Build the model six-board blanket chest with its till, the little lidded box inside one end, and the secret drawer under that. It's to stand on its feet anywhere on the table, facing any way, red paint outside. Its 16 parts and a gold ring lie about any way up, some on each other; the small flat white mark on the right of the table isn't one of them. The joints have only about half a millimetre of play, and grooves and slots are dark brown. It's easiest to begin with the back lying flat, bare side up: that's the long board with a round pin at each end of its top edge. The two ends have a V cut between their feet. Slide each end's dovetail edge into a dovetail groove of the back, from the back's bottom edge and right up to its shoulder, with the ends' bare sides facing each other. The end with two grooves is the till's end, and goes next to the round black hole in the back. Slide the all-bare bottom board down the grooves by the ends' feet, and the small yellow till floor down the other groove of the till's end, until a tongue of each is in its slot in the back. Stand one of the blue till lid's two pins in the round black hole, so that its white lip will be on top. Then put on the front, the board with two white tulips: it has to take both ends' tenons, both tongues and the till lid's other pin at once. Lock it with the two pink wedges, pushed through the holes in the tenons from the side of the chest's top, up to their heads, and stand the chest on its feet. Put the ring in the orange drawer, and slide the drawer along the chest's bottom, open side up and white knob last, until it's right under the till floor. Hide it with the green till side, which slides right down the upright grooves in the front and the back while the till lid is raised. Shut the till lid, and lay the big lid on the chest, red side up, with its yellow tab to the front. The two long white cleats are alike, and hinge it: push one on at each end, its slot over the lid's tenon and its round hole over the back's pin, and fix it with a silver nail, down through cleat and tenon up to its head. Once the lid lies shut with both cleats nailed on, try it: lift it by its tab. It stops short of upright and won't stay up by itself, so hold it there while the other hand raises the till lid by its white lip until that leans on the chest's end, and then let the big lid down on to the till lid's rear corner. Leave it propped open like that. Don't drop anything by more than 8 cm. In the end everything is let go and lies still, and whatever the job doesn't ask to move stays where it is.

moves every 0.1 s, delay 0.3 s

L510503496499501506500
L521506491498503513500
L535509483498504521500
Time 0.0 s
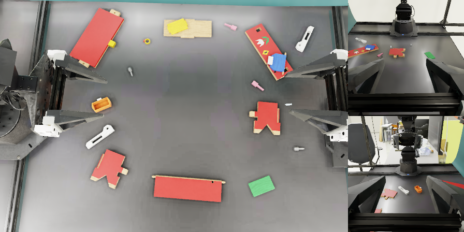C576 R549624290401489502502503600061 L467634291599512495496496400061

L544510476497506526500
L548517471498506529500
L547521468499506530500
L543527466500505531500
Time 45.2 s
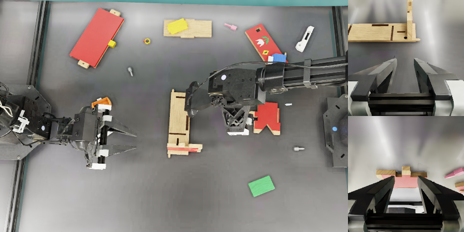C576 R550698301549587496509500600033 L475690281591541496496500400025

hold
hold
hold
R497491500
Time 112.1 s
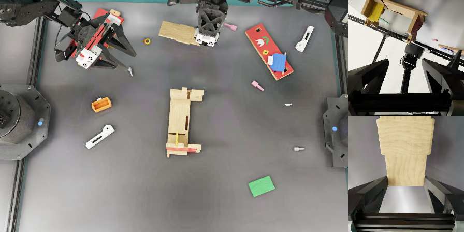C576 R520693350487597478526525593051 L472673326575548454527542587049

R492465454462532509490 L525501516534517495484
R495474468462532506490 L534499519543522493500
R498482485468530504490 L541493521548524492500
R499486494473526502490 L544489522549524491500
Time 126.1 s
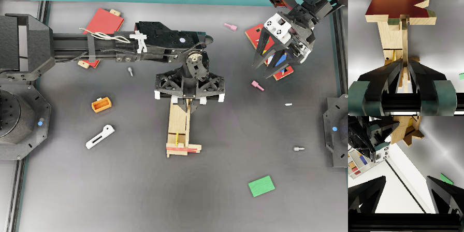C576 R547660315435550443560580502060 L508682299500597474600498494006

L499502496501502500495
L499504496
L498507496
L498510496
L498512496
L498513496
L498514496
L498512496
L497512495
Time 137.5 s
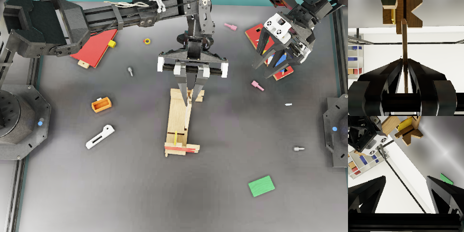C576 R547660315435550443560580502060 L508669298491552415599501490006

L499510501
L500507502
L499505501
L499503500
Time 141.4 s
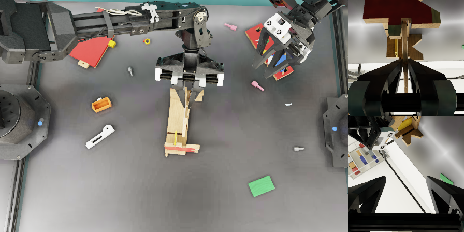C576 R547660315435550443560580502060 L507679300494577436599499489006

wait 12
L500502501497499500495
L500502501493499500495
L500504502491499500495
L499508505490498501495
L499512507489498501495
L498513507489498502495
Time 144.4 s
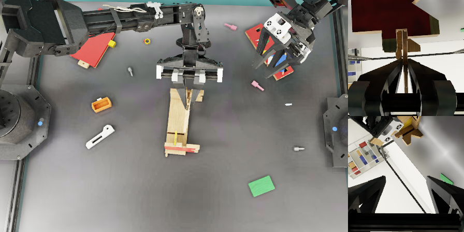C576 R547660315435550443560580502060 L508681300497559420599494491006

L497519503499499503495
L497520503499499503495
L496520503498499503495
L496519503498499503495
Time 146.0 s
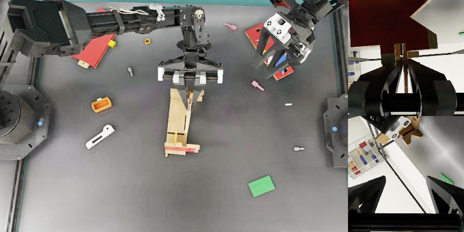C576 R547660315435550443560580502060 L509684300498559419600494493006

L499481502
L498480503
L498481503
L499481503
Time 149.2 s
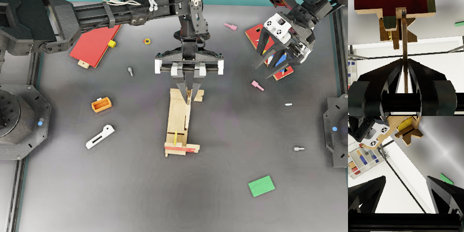C576 R547660315435550443560580502060 L508674301500560420600493495006

L496513500499501503495
L496513500499501503495
L497511499
L498507499
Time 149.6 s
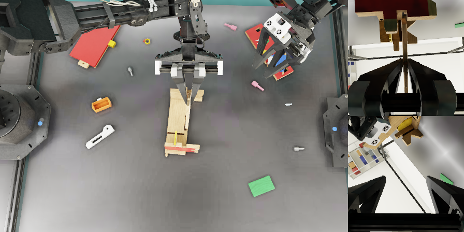C576 R547660315435550443560580502060 L508675301500560420600493495006

L499504499
hold
hold
hold
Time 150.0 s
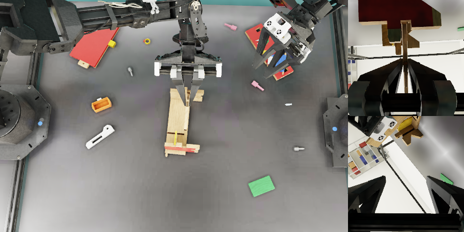C576 R547660315435550443560580502060 L507678301499560420600495495006

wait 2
L500499498504500500495
L500498496507500500495
L501496495510500500495
L502491492511501499495
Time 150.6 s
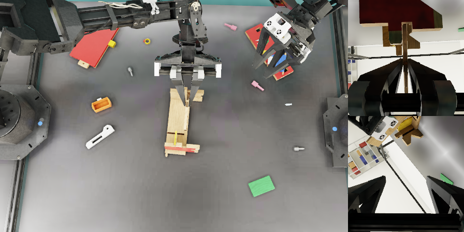C576 R547660315435550443560580502060 L507679301498560420600496495006

L502487492511501498495
L502487492510500498495
L501488494506500498495
L501489496503500497495
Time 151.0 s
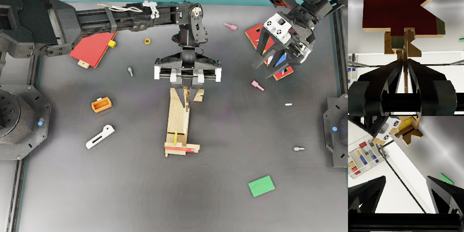C576 R547660315435550443560580502060 L507681301497568426600499495006

L501490497
L502489497502500497495
L502488497
L501488498
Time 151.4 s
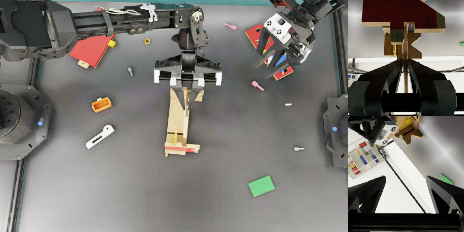C576 R547660315435550443560580502060 L507681300497572430600499495006

L501492497
L501495498
L501498498
hold
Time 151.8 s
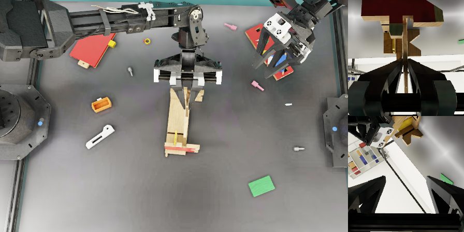C576 R547660315435550443560580502060 L507679299498572431600497495006

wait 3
L500500501497500500495
L500501499493501501495
L501501500491501501495
L501505502490500501495
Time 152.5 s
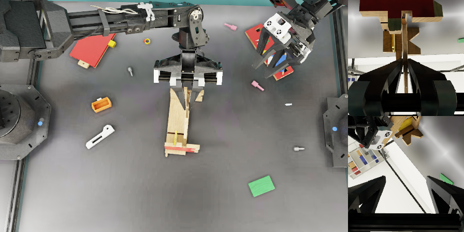C576 R547660315435550443560580502060 L507678299498573431600497495006

L501508505490500501495
L501510506490500502495
L501509506490500502495
L501508505490500501495
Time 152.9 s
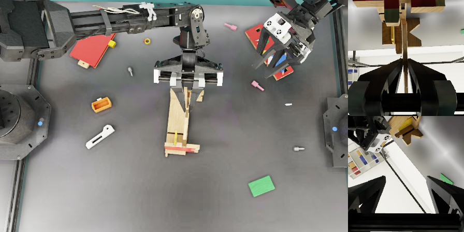C576 R547660315435550443560580502060 L507676297497567426600496493006

L501507504493499501495
L501507505496499501495
L501508505
L501508505
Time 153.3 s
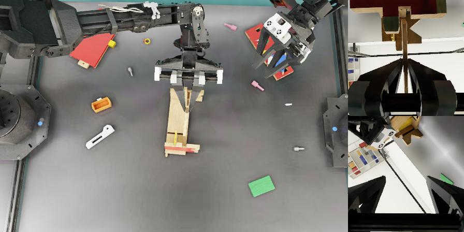C576 R547660315435550443560580502060 L507676297496558419600496493006

L501508504
L501508505
L500505505
L500503503
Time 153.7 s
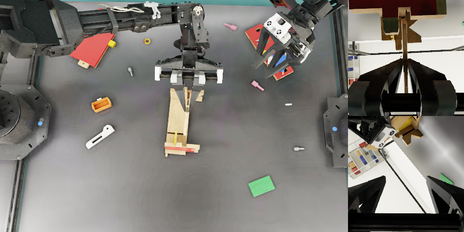C576 R547660315435550443560580502060 L507677297496557418600496493006

L500502501
hold
hold
hold
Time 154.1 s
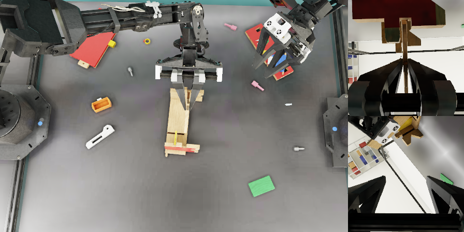C576 R547660315435550443560580502060 L507678298497556417600497494006

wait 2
L499500499
L500500499
L500502499
L500502500
L500503500
L499504500
L499505500
L499505500
L499506499
L498506499
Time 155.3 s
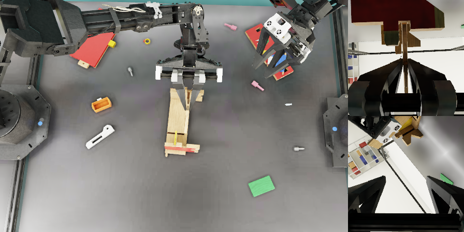C576 R547660315435550443560580502060 L507679298497556417600496494006

L498506499
L498506500
L498506500
L498507499
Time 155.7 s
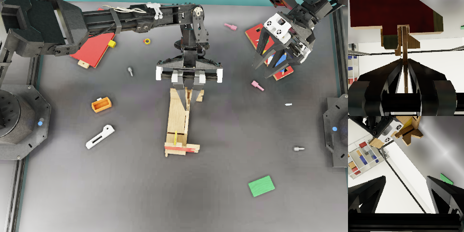C576 R547660315435550443560580502060 L508680299497556417600496494006

L497507499
L497507499
L497507499
L498509500
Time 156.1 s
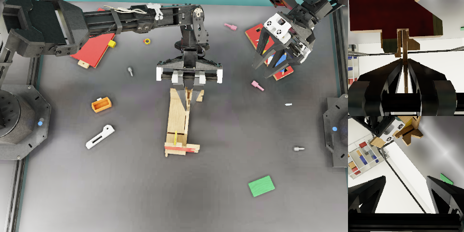C576 R547660315435550443560580502060 L508680299497556417600496494006

L498510499
L498512499
L497513499
L497509500
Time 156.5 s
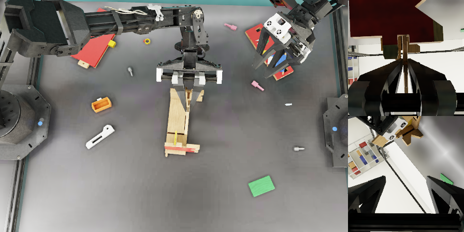C576 R547660315435550443560580502060 L508682299497556417600496494006

L497509499
L497512499
L497513499
L497516499
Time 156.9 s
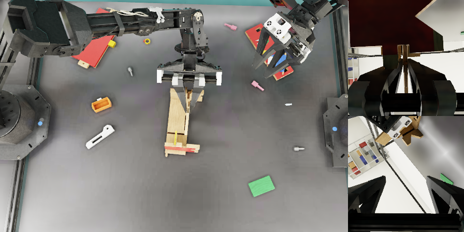C576 R547660315435550443560580502060 L508684299497556417600495494006

L500500500500500500495
hold
hold
L500502500
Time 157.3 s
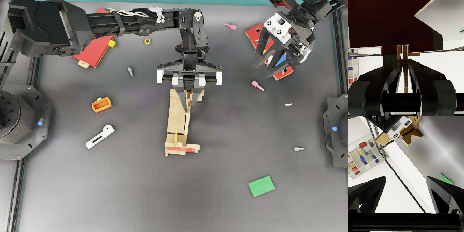C576 R547660315435550443560580502060 L508684298498555417600495494006

L498504501501500501495
L496506501502499503495
L496508501502500503495
L497510501
L496513500
L497516500
L497515500
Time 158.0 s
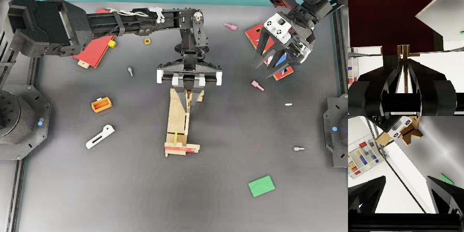C576 R547660315435550443560580502060 L508684298497556417600496494006

L500500500500500500495
L500500500
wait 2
L499497501501500501495
L499491501501499502495
L498493501
L497493500
L498494501
L498494500
L498493500
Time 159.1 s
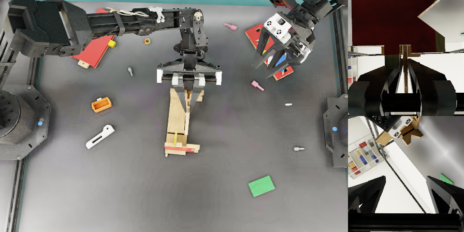C576 R547660315435550443560580502060 L508684299497556417600498494006

L498493500
L498493500
L499493500
L500494501
L499496500
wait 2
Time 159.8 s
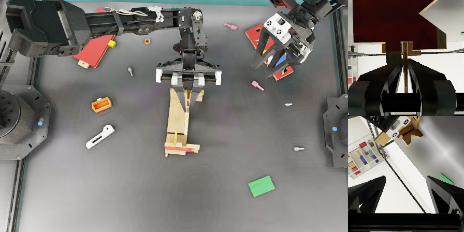C576 R547660315435550443560580502060 L507683299497556417600498494006

hold
hold
hold
L500503501
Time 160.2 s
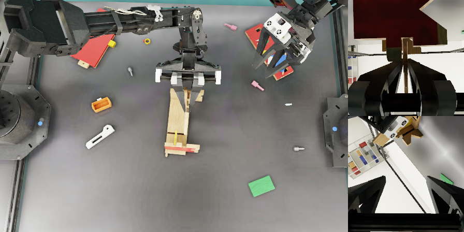C576 R547660315435550443560580502060 L507683299497556417600497494006

L500506501500501499495
L500508500
L500511500
L500513500
L501514500
L500516499
L500519499
L499518499
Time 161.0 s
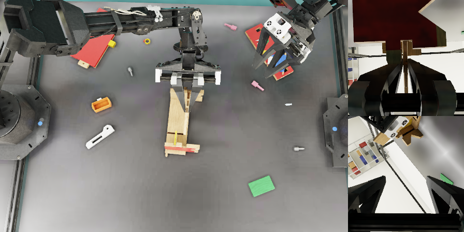C576 R547660315435550443560580502060 L507683299497557418600496494006

L499518498
L499522498
L498522499
L500500500500500500495
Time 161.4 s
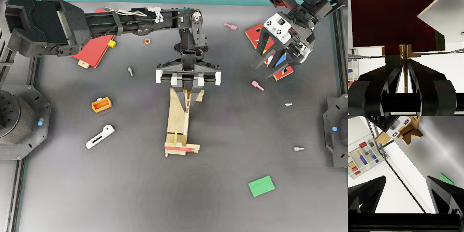C576 R547660315435550443560580502060 L507684299498557418600495494006

hold
L500503499
L500503500
L499505499500500502495
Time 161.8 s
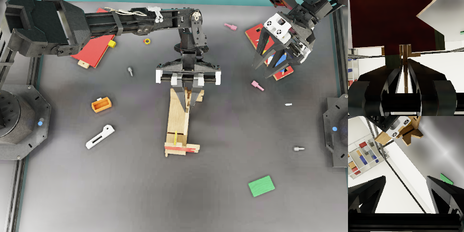C576 R547660315435550443560580502060 L507684299498557418600494494006

L498507498500500505495
L499509498500500504495
L500512497
L500515498
L501517498
L500517498
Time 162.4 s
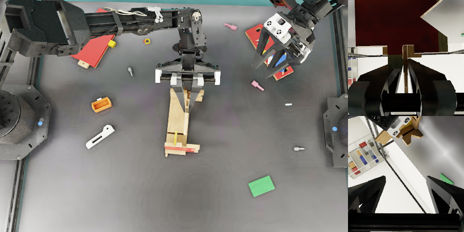C576 R547660315435550443560580502060 L507684299497557418600497495006

L500520498
L500523497
L500524497
L500500500500500500495
hold
L500502499
L500502499
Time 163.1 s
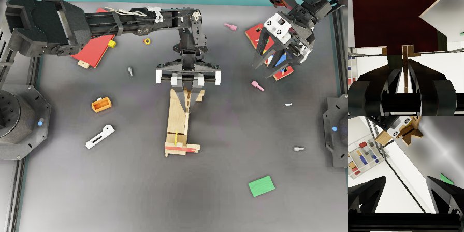C576 R547660315435550443560580502060 L507684299498556417600496495006

L501502499
L500498498499501501495
L500493498499501502495
L501494497
L502498497
L503499498
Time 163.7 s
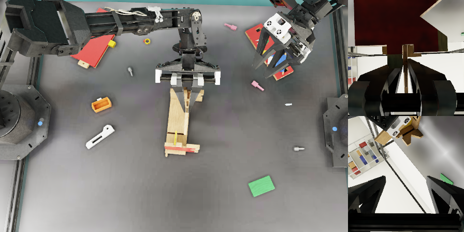C576 R547660315435550443560580502060 L507684299497556417600498495006

L502498498
L502498498
L502499498
L502498498
L502499498
L502499498
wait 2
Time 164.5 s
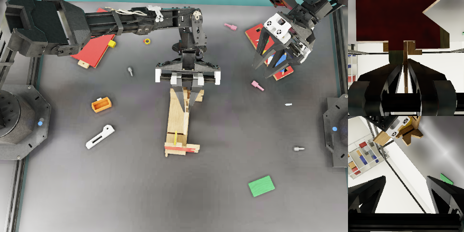C576 R547660315435550443560580502060 L507683299496556417600499495006

hold
hold
hold
R496512495508501494500 L500490500502500500495
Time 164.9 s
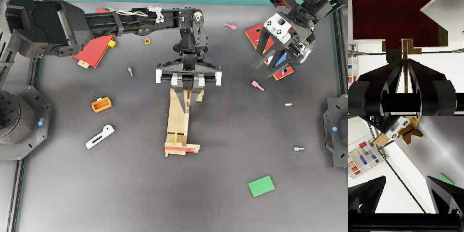C576 R547660315435550443560580502060 L507683298496556417600498494006

R493524490517502487500 L501480500505500499495
R483532482529502490500 L500475501518500498495
R476534479537502495500 L500475502530501496495
R475531481540501504500 L500480501538501495495
R475525482541499510500 L499485500541501496495
R484518487542498513500 L499492500542501497495
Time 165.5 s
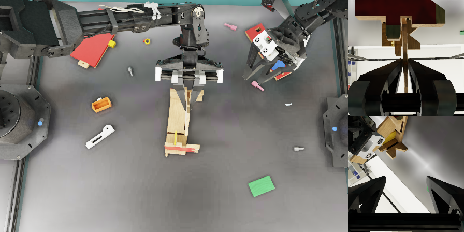C576 R543669312440569459569570517060 L507677299497566425600498495006

R490511488543497514500 L498498502542501497495
R500505493543498513500 L497501503541501497495
R507501497542500511500 L498501503540501497495
R509497495539498514500 L498502504531501498495
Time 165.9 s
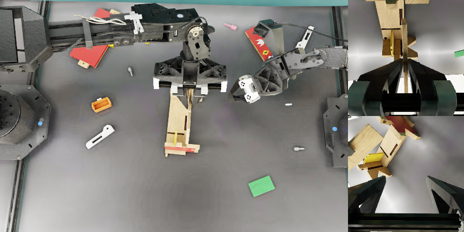C576 R535678305432574495561560551060 L508671298501594465600496493006

R507494493536497518500 L499501505523502499495
R501489478526490522500 L498502508514501500495
R498486465517484524500 L498503508507500500495
R498487464509483519500 L498503508504500501495
